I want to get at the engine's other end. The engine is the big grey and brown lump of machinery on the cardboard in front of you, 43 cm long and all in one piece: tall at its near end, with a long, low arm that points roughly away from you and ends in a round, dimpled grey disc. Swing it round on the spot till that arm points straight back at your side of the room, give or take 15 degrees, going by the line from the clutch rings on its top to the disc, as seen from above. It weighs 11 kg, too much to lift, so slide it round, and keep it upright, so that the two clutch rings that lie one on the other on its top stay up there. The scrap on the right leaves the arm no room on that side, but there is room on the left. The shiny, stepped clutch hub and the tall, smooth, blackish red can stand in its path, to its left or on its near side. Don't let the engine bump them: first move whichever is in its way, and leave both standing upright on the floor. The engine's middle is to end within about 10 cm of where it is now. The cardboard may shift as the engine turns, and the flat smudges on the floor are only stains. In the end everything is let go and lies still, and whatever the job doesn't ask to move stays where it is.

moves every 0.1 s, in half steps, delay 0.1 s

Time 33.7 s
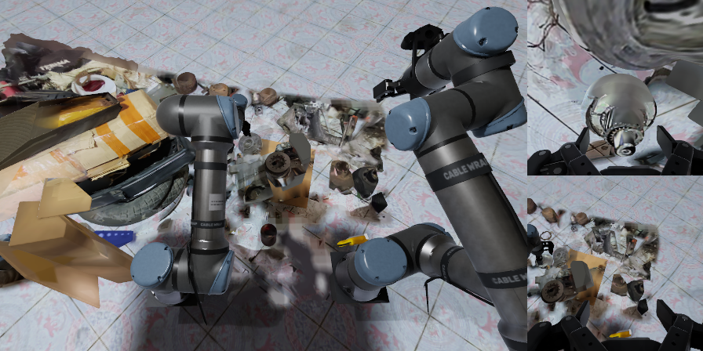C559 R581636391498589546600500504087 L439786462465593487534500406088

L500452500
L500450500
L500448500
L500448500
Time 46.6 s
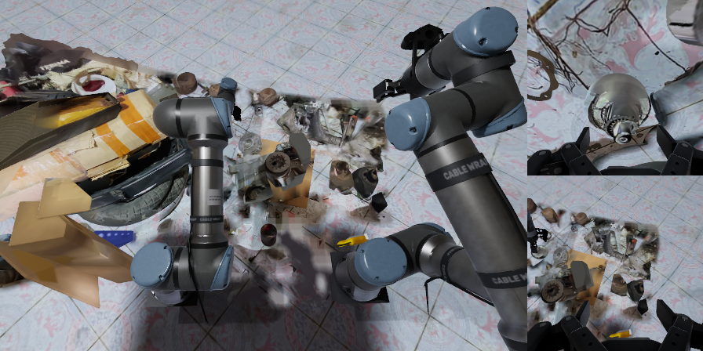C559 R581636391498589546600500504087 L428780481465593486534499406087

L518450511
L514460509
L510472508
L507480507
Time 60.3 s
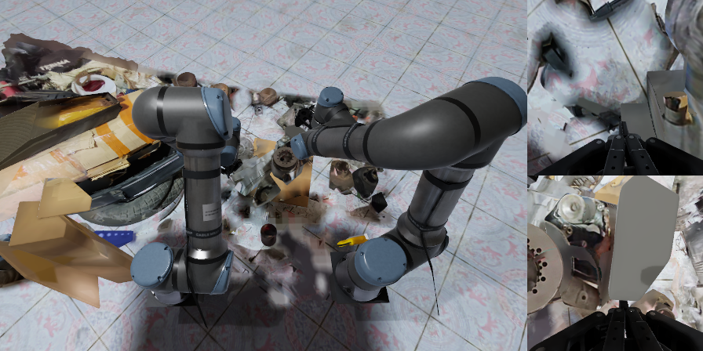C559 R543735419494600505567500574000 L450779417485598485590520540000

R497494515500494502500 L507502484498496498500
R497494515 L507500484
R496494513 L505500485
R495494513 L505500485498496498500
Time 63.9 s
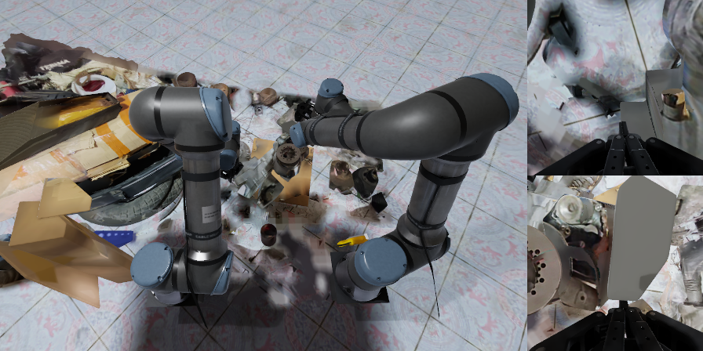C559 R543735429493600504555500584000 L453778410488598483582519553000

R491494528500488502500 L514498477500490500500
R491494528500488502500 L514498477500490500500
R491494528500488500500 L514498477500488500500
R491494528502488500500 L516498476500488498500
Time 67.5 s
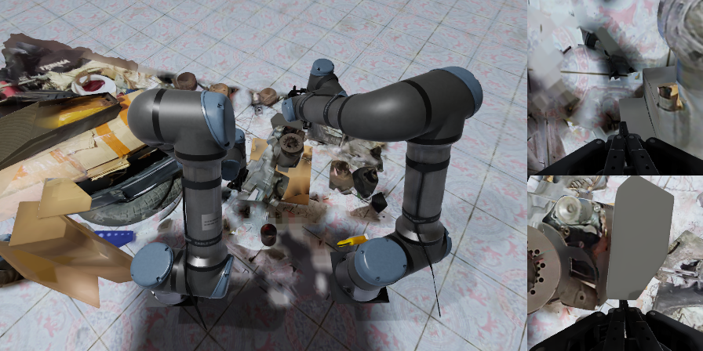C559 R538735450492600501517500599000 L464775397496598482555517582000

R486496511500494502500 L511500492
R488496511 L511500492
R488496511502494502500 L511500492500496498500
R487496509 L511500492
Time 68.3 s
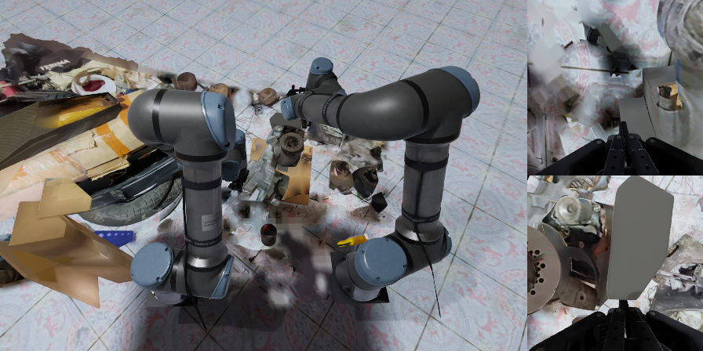C559 R537735452492600501514500599000 L465775396497598482552517584000

R486494511 L511498492
R487496509500494502500 L511498492500496498500
R487496507 L509498492
R489496506 L507500495
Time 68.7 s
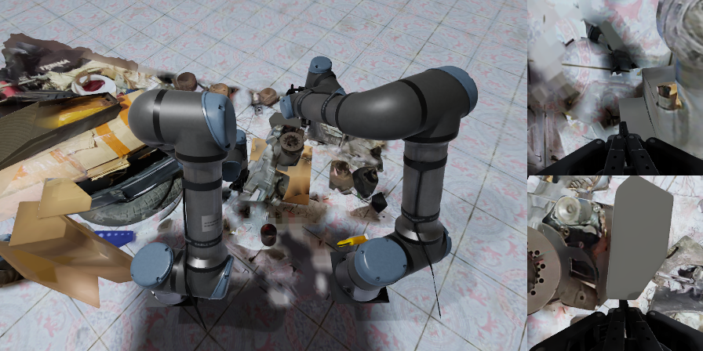C559 R537735453492600500512501599000 L466775395497598482551517585000

R489496504 L507500495
R489496504 L505500495
R489496504 L505500497
R489494504 L505500497
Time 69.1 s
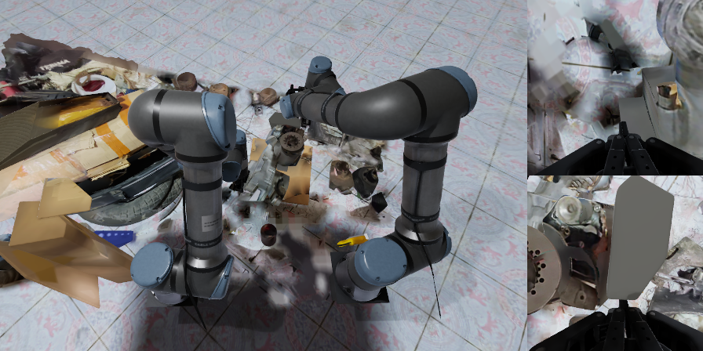C559 R537735453492600500511501599000 L466775395497598482550517585000

R491494504 L505500497
R491494504 L505500497
R491494504 L505500497
R491496504 L505500497
R491496504 L505500497
R491496504 L505500497
R490496502 L505500497
R487494507502498502500 L507500495500496500500
R485494509502494502500 L509498494500494500500
R484494513502492502500 L513498491500492500500
R481494516500490502500 L514498489500492498500
R481496518500490500500 L516498489500490498500
R481496518500488500500 L518498488500490498500
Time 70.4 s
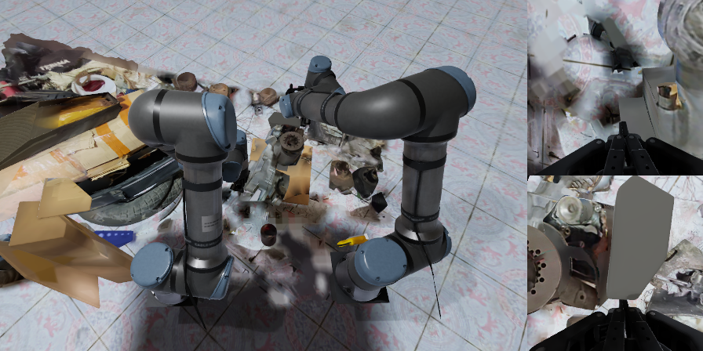C559 R536734454492600501508500600000 L467775395498598482547517587000

R479496518500488500500 L518498488500490498500
R479496518500488502500 L518496488502490498500
R479496516500490502500 L518496488502490498500
R479498516500490502500 L518496490502492498500
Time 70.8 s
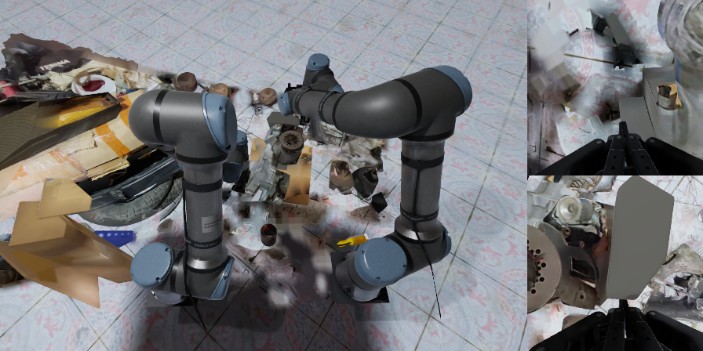C559 R535734456492600500504500600000 L468775394499598482544517588000

R479498516500490502500 L516496491500492500500
R481498516500490502500 L516498491500492500500
R480498514500490502500 L516498491500492500500
R480498514500490500500 L516498491500492500500
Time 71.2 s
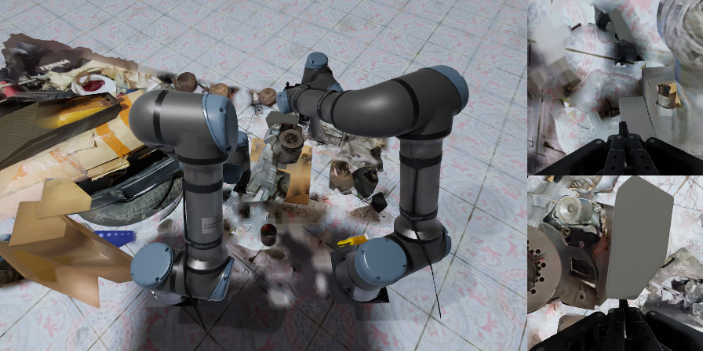C559 R534734458492600500500500600000 L470774393499598483540516590000

R480498514500492500500 L516498491500492498500
R478496515500492500500 L516496491500492498500
R478498515500492502500 L516496491500492498500
R480498512500490502500 L516496491500492498500
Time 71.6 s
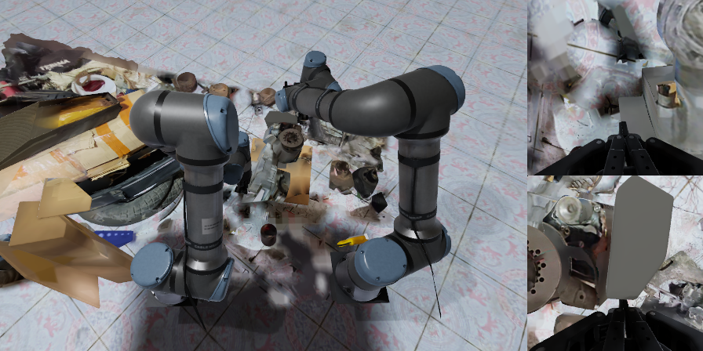C559 R533734459492600499497500600000 L471774392500599483537516591000

R480498512500490502500 L516496491500492498500
R478498513500490502500 L516496491502492498500
R478496513500490502500 L518498490502492498500
R478496513500490502500 L519498492502492500500
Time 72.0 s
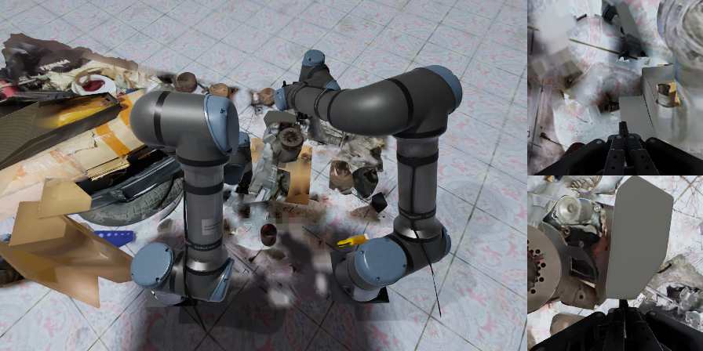C559 R532734461492600499493500600000 L472774392501599483534516593000

R478498513500490502500 L519498492500492500500
R478498513500490500500 L519498492500492498500
R478498513500492500500 L519496492500492498500
R478498513500492500500 L519496492500492498500
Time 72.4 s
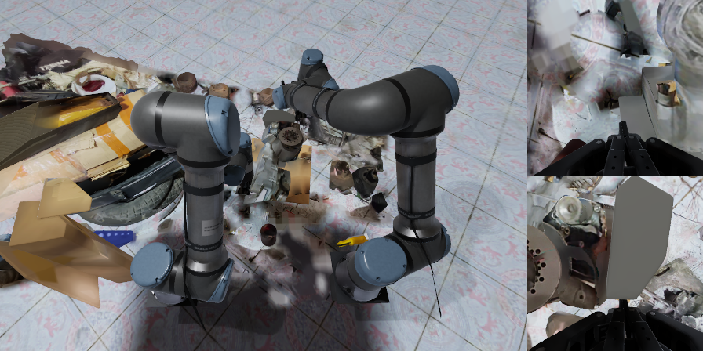C559 R531734463492600499490500599000 L473774391501599483530516594000

R478498513500492500500 L519496494500492498500
R480498512500490502500 L519496494502492498500
R480498512500490502500 L519496494502494498500
R478498511500490502500 L519496494502494498500
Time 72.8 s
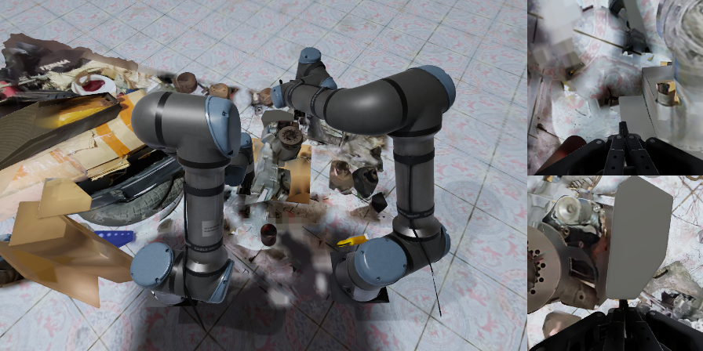C559 R529734464492600499487500599000 L475773391501599483527516595000

R478496511500490502500 L519496494502494498500
R478496511500490502500 L519496494500492498500
R478496511500490502500 L519496494500492498500
R478498511500492500500 L519496494500492498500
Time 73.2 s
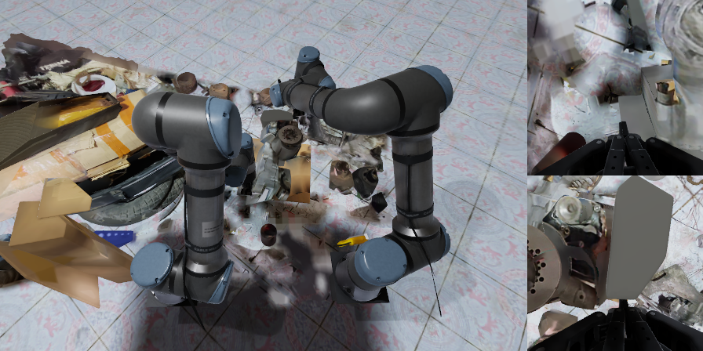C559 R528734465492600498483500599000 L476773390502599484524515596000

R476498511500492500500 L519496494500492498500
R478498511500492500500 L520496496502492498500
R478498511500490500500 L520496496502492498500
R478498511500490502500 L520496496502492498500
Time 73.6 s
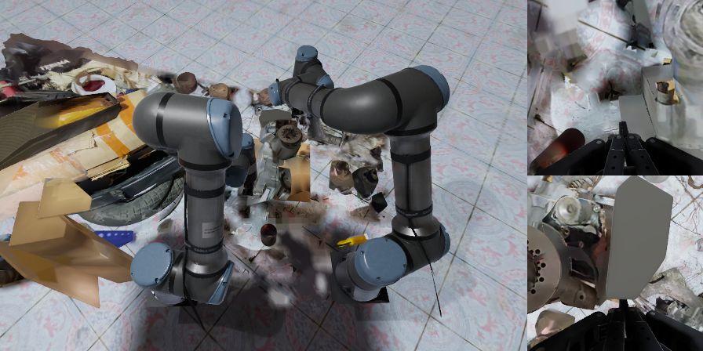C559 R527734467492600498480500598000 L477773390503599484521515597000

R478498511500490502500 L522496496502492498500
R478498511500490502500 L522496496502492498500
R479498508500492502500 L518496496
R479498508500494502500 L518496496
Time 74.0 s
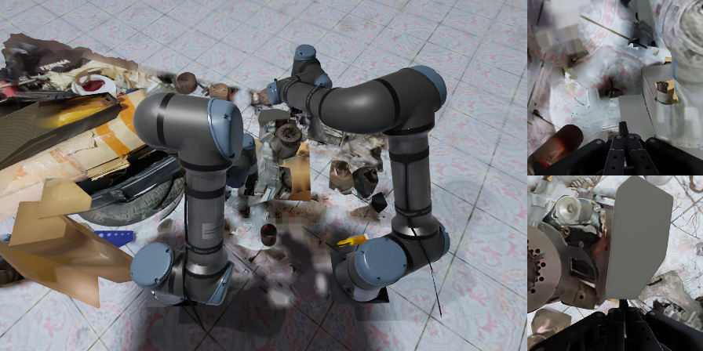C559 R525734468492600498477500597000 L479773389503599484518515597000

R481498506500494500500 L516496497500496498500
R481496506 L516496497
R481496506498494500500 L516496497500496498500
R483498506498494500500 L516496497500496498500
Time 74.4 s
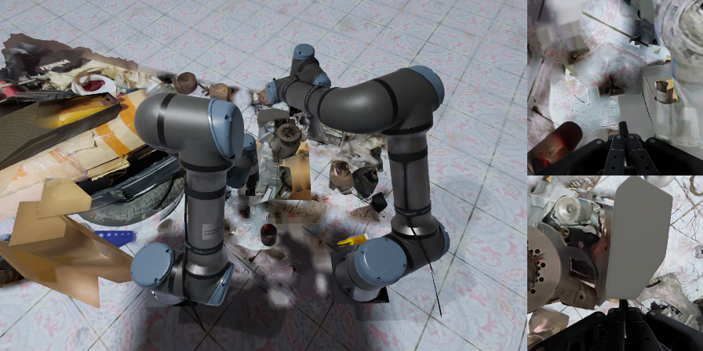C559 R524734469492600498475500597000 L480773389503599485516515598000

R483498506498494502500 L514496499502494498500
R483498506 L514496499
R483498506500494502500 L514496499
R482496504 L514496499502496500500
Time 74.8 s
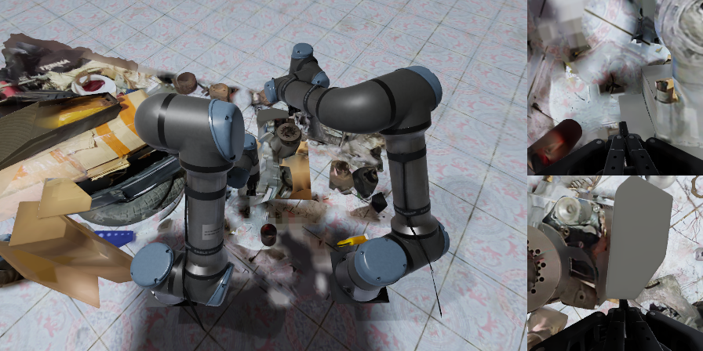C559 R523734470492600497473501596000 L481773389504599485514515598000

R482496504 L514496499
R482496504500494502500 L514496499
R482498504 L512496500502496498500
R484498503 L512496500
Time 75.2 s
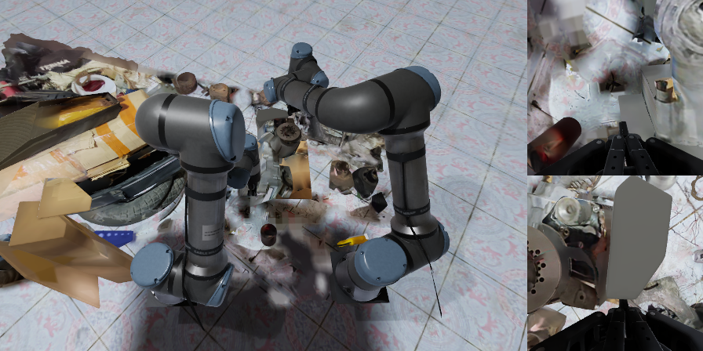C559 R523734470492600497471500596000 L482772389504599485512515598000

R482498504500494500500 L512496500502496498500
R482498504 L514496499
R484498503 L512496500
R486498503 L510496500
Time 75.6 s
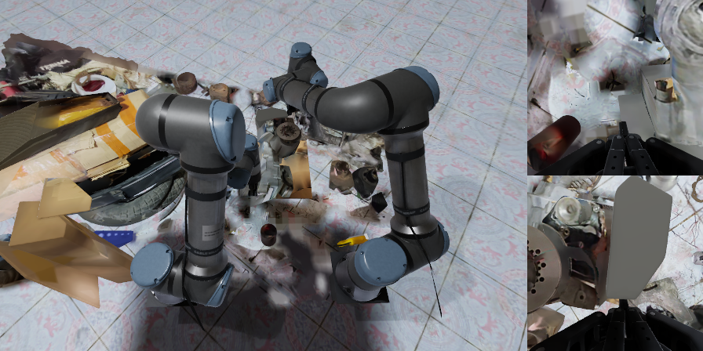C559 R522734471492600497470500595000 L482772389504599485511514598000

R488498500 L508498500
R488498500 L508498500
R488498500 L508498500
R489496498 L508498500
R489496498 L508498500
R489496498 L506498501
R489496498 L506498501
R489496498 L506498501
R489496498 L506498501
R489496498 L506498501
R489496498 L506498501
R498498500 L502500500
R507500503 L496500501500498498500
R506502501 L492512500
R506502499 L488522500
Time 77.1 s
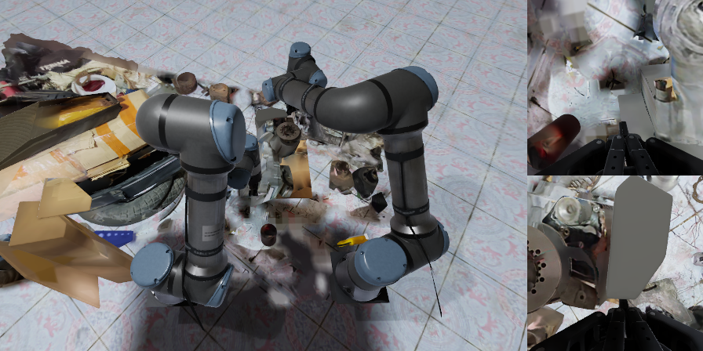C559 R522734471493600497469501595000 L483772389505599485510514599000

R506502499500498502500 L483534497
R505504495 L481542498
R503502493 L481544496
R501502494 L481546496
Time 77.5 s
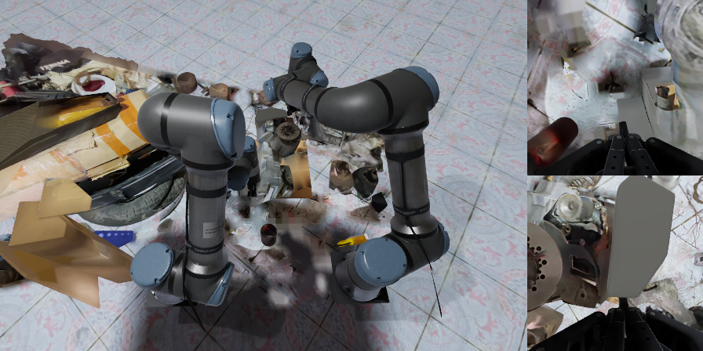C559 R522735471492600497468500595000 L481775389505599485509514599000

R501500494 L481544496
R497498496 L487534496
R495498497 L495522497
R491496498 L500512498
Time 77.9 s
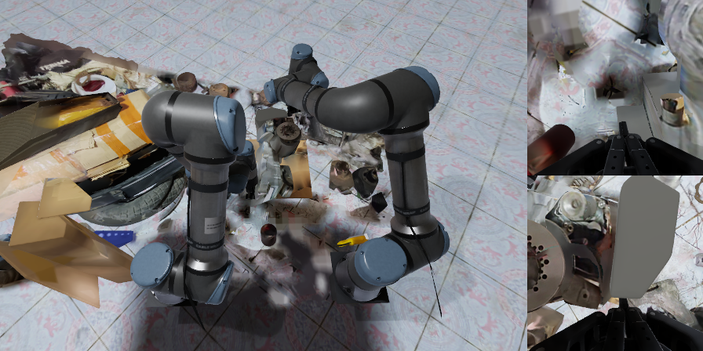C559 R523736470492600497468500595000 L479780389505599485509514599000

R489496498 L504506497
R487494496 L505500497
R487494498 L506498499
R487494498 L508498498
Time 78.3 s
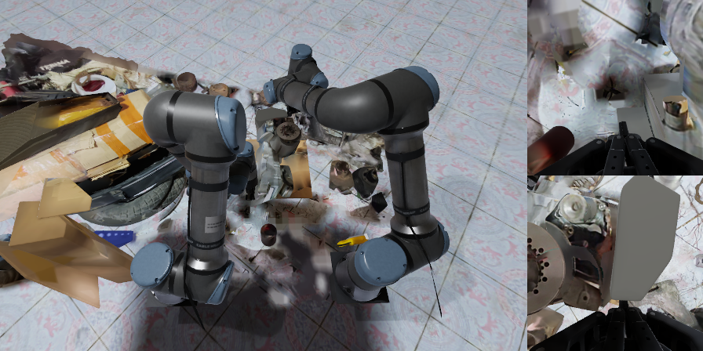C559 R522736470492600497468500595000 L479782388505599485509514599000

R486494501500498500500 L510498498500498500500
R484494503500496500500 L512496498500496500500
R480494504500494500500 L514496497
R479496506500492500500 L516496497502494500500
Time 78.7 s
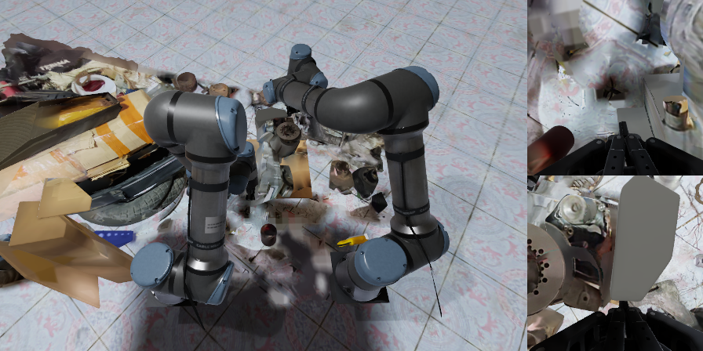C559 R522735470492600497468500595000 L479781388504599485508514599000

R479498508500492500500 L518496498502494500500
R477498509500490500500 L518496498502492500500
R477498509500490500500 L520496498502492498500
R477498509500490502500 L520496498502492498500
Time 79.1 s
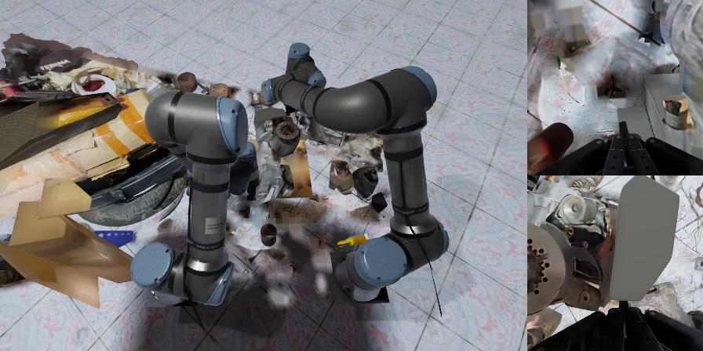C559 R520735471492600497465501594000 L480781388504599486506514599000

R477498509500490502500 L520494498502492498500
R477498507500492502500 L522494498502492498500
R477498507500492502500 L522494498502492498500
R477498507500492500500 L522494498502492498500
